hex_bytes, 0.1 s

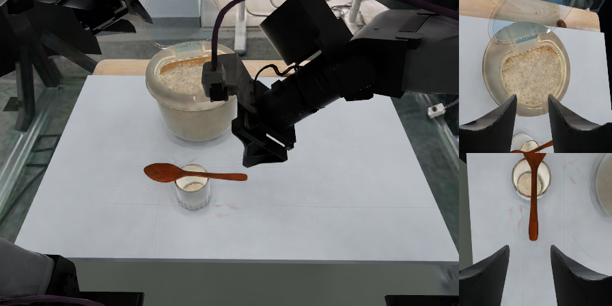R 29 400 322, -67 74 6, 2 -6 100, 44. L -152 286 503, 40 53 74, 86 -50 -11, 34. Camera 563, 0 79 62, 100 -1 0

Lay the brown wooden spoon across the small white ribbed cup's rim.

8068018008008008007C78008008008008008009A1
